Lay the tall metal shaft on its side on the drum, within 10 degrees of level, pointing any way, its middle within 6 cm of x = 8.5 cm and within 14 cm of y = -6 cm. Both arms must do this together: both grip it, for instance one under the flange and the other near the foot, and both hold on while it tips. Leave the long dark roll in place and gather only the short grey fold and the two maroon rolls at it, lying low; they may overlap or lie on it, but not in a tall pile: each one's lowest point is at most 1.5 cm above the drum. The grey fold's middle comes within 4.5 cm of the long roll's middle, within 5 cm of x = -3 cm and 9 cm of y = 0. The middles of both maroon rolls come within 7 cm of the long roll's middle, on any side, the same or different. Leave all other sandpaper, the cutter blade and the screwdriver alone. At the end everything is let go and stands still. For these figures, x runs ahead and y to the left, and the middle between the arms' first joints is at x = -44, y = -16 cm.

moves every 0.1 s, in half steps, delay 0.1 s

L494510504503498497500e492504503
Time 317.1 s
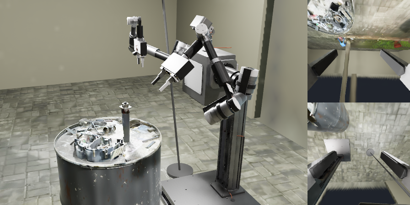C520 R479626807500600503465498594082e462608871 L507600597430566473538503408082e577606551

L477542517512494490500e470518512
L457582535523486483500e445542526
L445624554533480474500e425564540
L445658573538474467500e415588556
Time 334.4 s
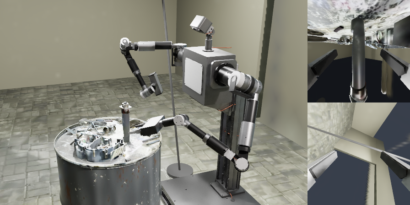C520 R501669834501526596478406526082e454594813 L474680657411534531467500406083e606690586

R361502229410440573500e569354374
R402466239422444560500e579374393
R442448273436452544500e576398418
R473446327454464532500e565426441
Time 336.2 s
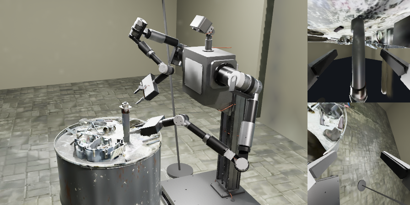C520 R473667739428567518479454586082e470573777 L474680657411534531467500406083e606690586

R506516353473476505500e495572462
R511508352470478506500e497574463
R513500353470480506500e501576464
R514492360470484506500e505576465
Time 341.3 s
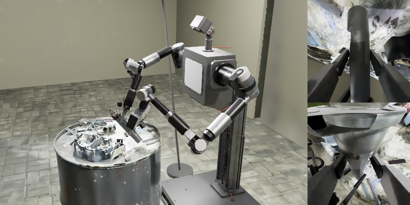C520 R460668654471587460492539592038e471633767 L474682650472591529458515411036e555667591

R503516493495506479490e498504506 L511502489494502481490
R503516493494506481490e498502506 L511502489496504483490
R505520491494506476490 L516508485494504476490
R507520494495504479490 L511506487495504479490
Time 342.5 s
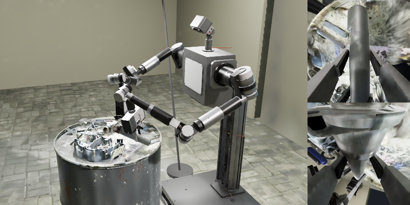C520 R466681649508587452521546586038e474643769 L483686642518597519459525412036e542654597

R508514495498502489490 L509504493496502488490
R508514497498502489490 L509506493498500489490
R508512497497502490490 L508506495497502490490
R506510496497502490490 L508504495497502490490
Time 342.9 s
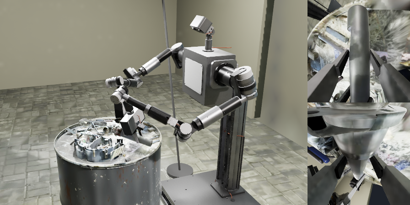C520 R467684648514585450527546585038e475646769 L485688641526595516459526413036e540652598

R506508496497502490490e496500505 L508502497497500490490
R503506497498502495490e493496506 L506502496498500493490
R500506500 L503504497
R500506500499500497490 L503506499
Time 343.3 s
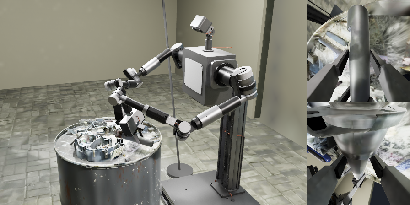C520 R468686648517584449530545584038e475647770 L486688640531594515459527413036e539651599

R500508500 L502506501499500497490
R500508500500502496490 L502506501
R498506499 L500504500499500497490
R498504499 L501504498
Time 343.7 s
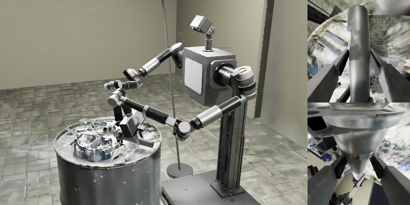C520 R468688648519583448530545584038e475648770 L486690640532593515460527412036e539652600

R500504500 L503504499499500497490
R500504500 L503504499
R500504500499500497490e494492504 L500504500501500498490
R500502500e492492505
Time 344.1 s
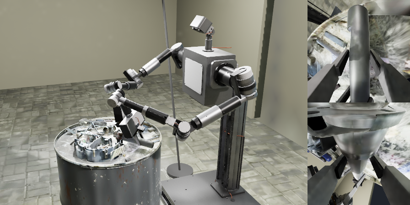C520 R469689647520583448531545584038e475648770 L487691640534593514460528413036e538652600

R497504501 L502502501499500497490
R498502499501500498490 L502502501
R498504499 L501504498
R500504500 L501504498499500497490
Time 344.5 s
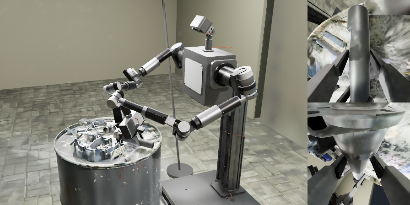C520 R469690648521583448531545584038e474647771 L487691640535593514461528412036e538652601

R500502500499502497490 L503504499
R500504500
L500502500501500498490
hold
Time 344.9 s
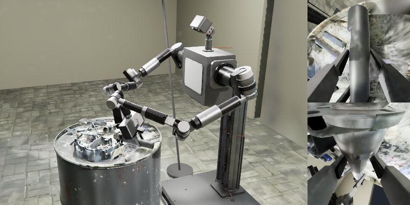C520 R469691648521583448533544583038e475648771 L487692640536592514460528413036e538651601

hold
hold
hold
R498504499 L502504501
R500508500 L502508501
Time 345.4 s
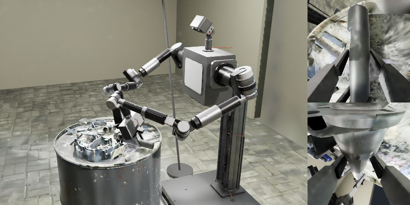C520 R469691648521582448533544583038e475648771 L487692640536592514460528413036e538652601

R500510500 L500510500
R500510500 L500510500
R500510500 L500510500
R500510500 L500510500
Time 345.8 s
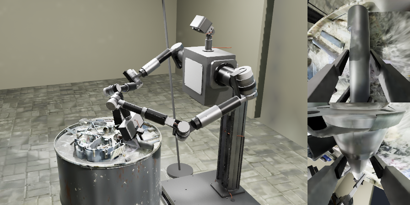C520 R469693648521582447533545583038e475649771 L487694640536592514461528413036e538652601

R500508500 L500508500
R500508500 L500508500
R502508501 L500508500
R502508501 L500508500
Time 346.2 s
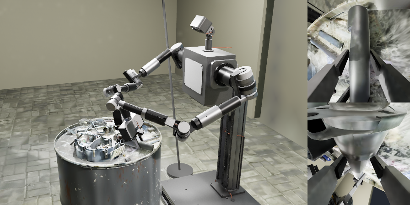C520 R469693647521582447531545583038e475649771 L486695640535592514460528413036e539652601

R501508498e494494504 L500508500
R500500500 L500500500
R500500500500500500490 L500500500
L500502500
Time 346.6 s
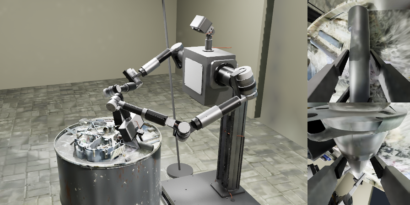C520 R469693647522582447531546583038e474648772 L486695640536592514460529413036e539653601

R502502501 L500498500
R501500503 L500498500
hold
R499500502 L498498499
hold
R502500501500500500515 L500500500500500500515
R502502501500500500515 L500500500500500500515
R499502502500500500512 L500500500500500500512
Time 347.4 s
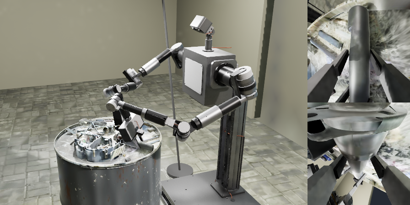C520 R469693647521582446532546583052e474648772 L486695640536592514461529413051e538652601

hold
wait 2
R505484508 L498482495
R509466516 L495464490
R507448526500500500476 L494444483499500502500
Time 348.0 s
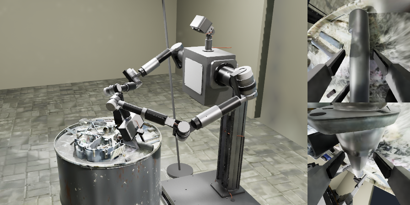C520 R469690649521582446532546583052e473648774 L486692639537592514461528413051e538651600

R507434533500500500476 L496430477499498504500
R494430538500500500495 L509428471500500513500
R482432542 L522432465499500521500
R477434545 L525436462498500523500
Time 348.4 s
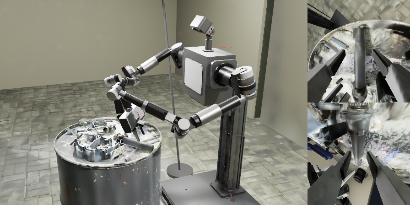C520 R469676657521582447532546583028e468644779 L488677633529595513459524412051e539647595

R477436545 L527438461498500523500
R479442539 L526444465499500521500
R481446533 L522450470497500518500
R488470519 L513472483498500510500
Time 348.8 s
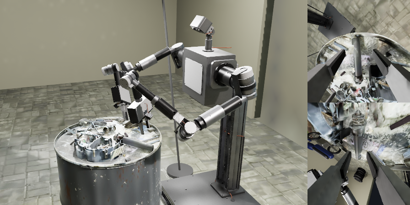C520 R465664665521582447532546583028e464640784 L494665626514598511455517412051e544646587

R496492505 L502492494
hold
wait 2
R496508509503496508500e496494505
R486530537510484523500e484478520
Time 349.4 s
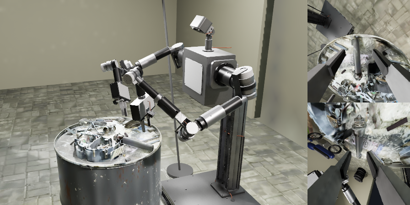C520 R465663666521582447530546583028e462637787 L494664626513599511455516412051e545646585

R469554572521468540500e472458541
R447572606530456552500e464438555
R433576633537450555500e464428568
R421574652543450550500e469424572
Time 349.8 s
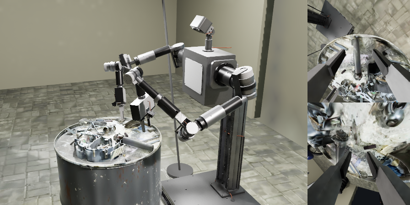C520 R455677687502595469488531594028e457628796 L494664626513599511455516412051e545646585

R419558651542456542500e475430567
R432540630536466531500e483442556
R457522584523480517500e491464535
R484508532509492505500e497486514
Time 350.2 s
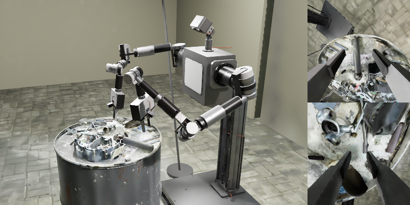C520 R442687714485599493460500592028e452617807 L494664626513599511455516412051e545646585

R496502505
hold
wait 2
R502506501500502500500
R503512499500504500500
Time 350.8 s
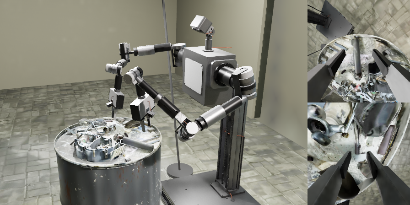C520 R441687714484598493459500591028e452616808 L494664626513599511455516412051e545646585

R504516500500506500500
R504516500
R503518499500504500500
R503518499
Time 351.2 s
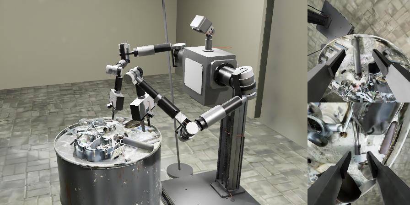C520 R441690714484598493463500593028e452617808 L494664626513599511455516412051e545646585

R504516500500504500500
R504516500500506500500
R503516499500506500500
R503518499
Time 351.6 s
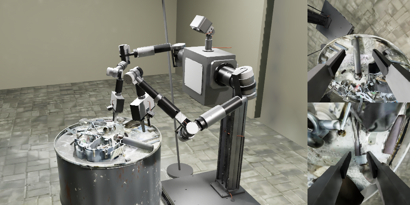C520 R442693714484598494466500594028e452619807 L494664626513599511455516412051e545646585

R503516499
R502516501
R500514500
R500510500
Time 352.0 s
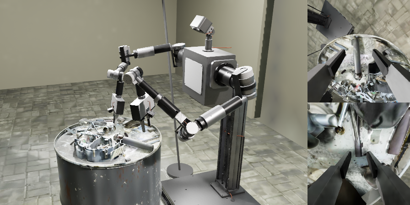C520 R442696714484598494467500594028e453620807 L494664626513599511455516412051e545646585

R500506500
R500506500
R500508500
R502508501
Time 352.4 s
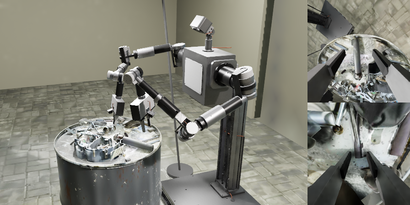C520 R442698714484598494467500594028e453621807 L494664626513599511455516412051e545646585

R502508501
R500508500
R500508500
R500500500
R500500500
R500502500
R501500503
R501498503
R499496502
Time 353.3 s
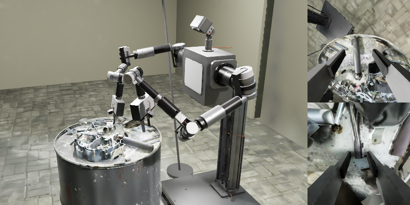C520 R442698714483598494466500594029e453621807 L494664626513599511455516412051e545646585

R500498500
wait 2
R500500500500500500471
R499500502500500500471
R500500500500500500486
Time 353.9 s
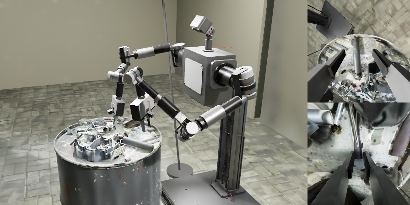C520 R442698714483598494466500594015e453621807 L494664626513599511455516412051e545646585

R500498500500500500486
R500500500500500500486
R507498498501500498490
R514496497502500494490
R520496497504500491490
R527494497504498489490
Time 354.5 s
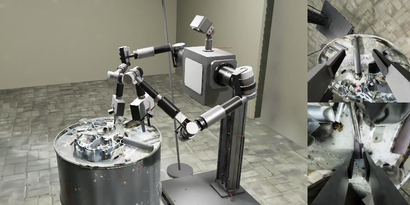C520 R444698714487599495467500594015e453621806 L494664626513599511455516412051e545646585

R519494496503498493490
R519492496505496487490
R524486498508494479490
R520478497508494478490
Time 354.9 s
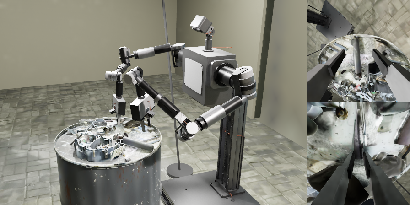C520 R449696714498600500464499593015e454621803 L494664626513599511455516412051e545646585

R513472499508496479490
R509458499501498492490
R507446498496500505490
R502434501495500513490
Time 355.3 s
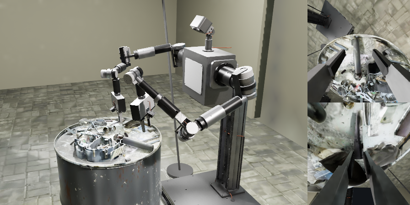C520 R453688713505600502462500592015e454618800 L494664626513599511455516412051e545646585

R499428502494500517490
R500456500496500509490
R498488499
hold
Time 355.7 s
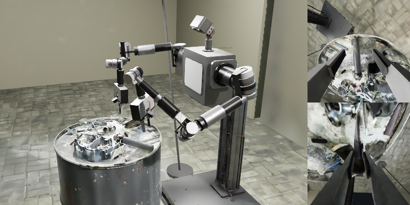C520 R453678713498600499462501592015e453612802 L494664626513599511455516412051e545646585

hold
hold
R512504479499498502490e504502482
R547518426498492506490e518506430
R596532365496486511490e542512373
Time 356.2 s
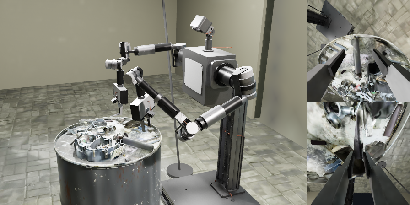C520 R455680707495600499461499592015e456613794 L494664626513599511455516412051e545646585

R636538333494480515490e565514339
R657534333492478514490e582512339
R650524362491482512490e585508365
R605512414495488509490e560504416
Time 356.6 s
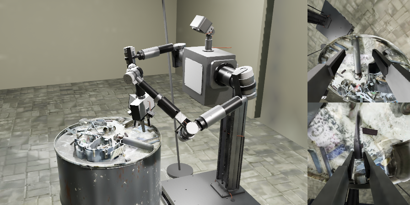C520 R486687673486599491448501586015e467615769 L494664626513599511455516412051e545646585

R545504466499494504490e528502466
R508502495
hold
hold
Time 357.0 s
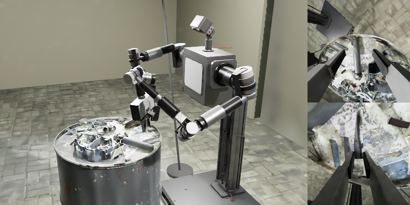C520 R491687669485598490446500584015e473616760 L494664626513599511455516412051e545646585

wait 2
R502508501
R504518501
R503522503
R502520505
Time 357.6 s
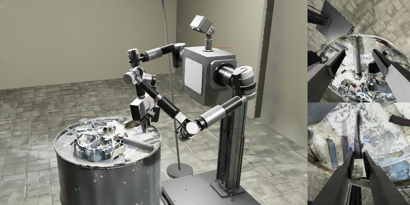C520 R491690670485598491446500584015e473617761 L494664626513599511455516412051e545646585

R500520504
R501522503
R503522503
R503520503
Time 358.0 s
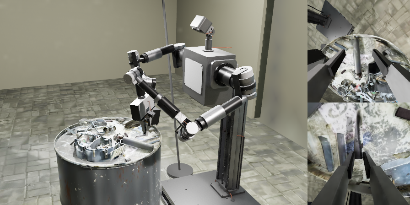C520 R492695671485598491446500584015e473620761 L494664626513599511455516412051e545646585

R501516503e501522503
R501514503e501522503
R502512501
R500508500
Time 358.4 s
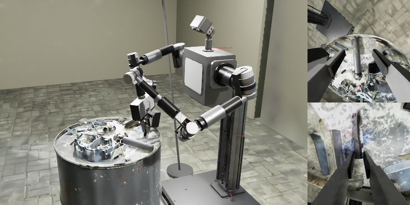C520 R492698671485598491446500584015e473623762 L494664626513599511455516412051e545646585

R500504500500500500514
R500500500500500500506
hold
hold
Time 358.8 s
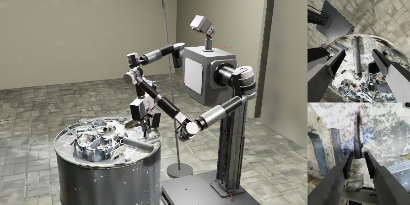C520 R492698671485598491446500584020e473623762 L494664626513599511455516412051e545646585

hold
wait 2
R500476500
R500450500
R484432515500508500513
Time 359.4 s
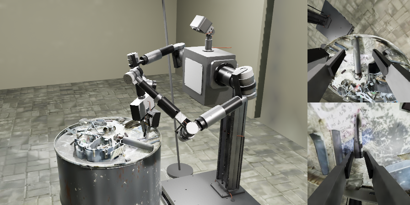C520 R492694671485598491447500585020e472621763 L494664626513599511455516412051e545646585

R471426532500516500513
R464422540498518499500
R464420540498518499500
R464428538499518502500
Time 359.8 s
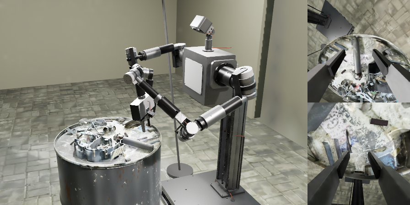C520 R486678679484599493457500590033e468613767 L494664626513599511455516412051e545646585

R470434534499516502500
R483462517500508500500
R493488502
R500500500
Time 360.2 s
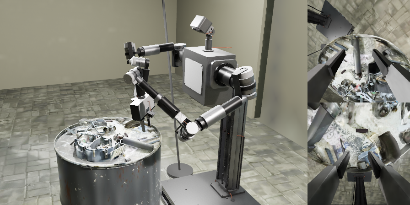C520 R481669684483598494464500593033e465608771 L494664626513599511455516412051e545646585

hold
hold
R484504509e493502512
R440518535500506500500e474506546
R390536570497514501500e453512589
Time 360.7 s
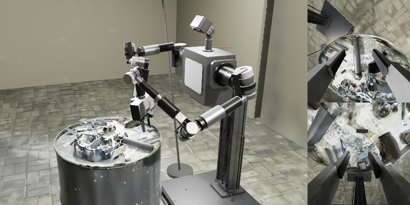C520 R477670686484598493465501594033e462609778 L494664626513599511455516412051e545646585

R353548605499518502500e444514624
R342556635500520500500e449516647
R351560651501522498500e458516655
R374556653503520499500e475514646
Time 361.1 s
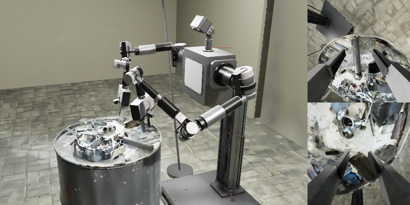C520 R445681712482598495478501598033e454611801 L494664626513599511455516412051e545646585

R406544629502516501500e488510617
R445526582502510501500e496504573
R478510535e500502528
R496502505
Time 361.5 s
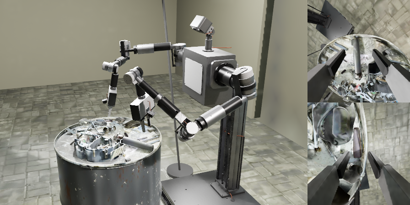C520 R432688731482598498486499599033e451613820 L494664626513599511455516412051e545646585

hold
hold
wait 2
R501508498500498500473
R502514494500496500473
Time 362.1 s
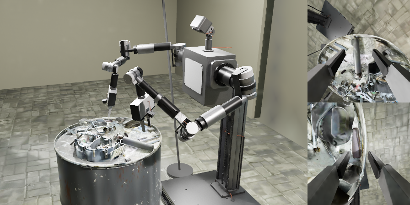C520 R432688730482598498486499599010e451614820 L494664626513599511455516412051e545646585

R505516493
R505516493500496500500
R503518493500494500500
R503518493
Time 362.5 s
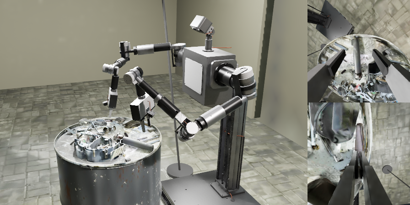C520 R433691728482598497482500598002e451615819 L494664626513599511455516412051e545646585

R501516496
R502516501
R500514500
R500510500
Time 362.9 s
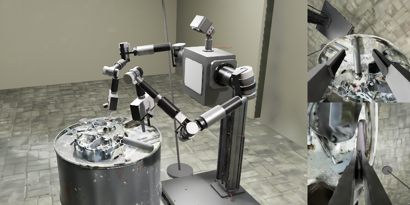C520 R433695728482598497482500598002e451617819 L494664626513599511455516412051e545646585

R500508500
R500508500
R500506500
R500506500
